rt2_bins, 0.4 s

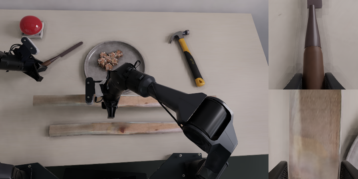R 264 18 85, 3 25 -97, 100 -1 3, 50. L 437 274 29, 33 -45 -83, -78 -62 2, 21. Camera -8 1 854, 37 -11 -92, -6 -99 9

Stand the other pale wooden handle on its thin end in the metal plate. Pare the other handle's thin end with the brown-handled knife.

0 136 125 201 166 100 120 234 103 129 138 143 120 138 255
